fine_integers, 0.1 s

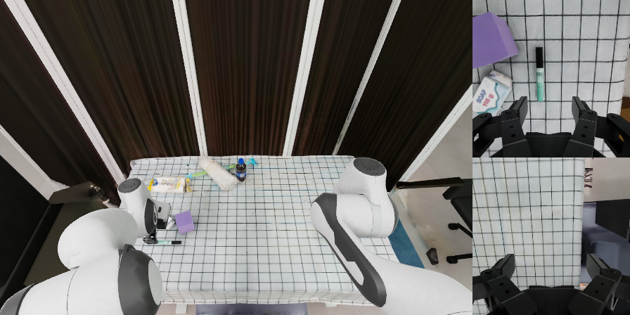R 339 -255 310, 3 2 -100, -100 4 -3, 85. L 414 376 141, 0 0 -100, -100 4 0, 53. Camera -44 39 1081, 68 1 -73, -1 -100 -2
33889,-25459,31022,-21488,22454,-56,8493,41395,37622,14064,21769,-22608,-33,5311

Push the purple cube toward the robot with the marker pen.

33889,-25459,31022,-21488,22454,-56,8493,43399,40185,9562,21680,-22695,-36,4839
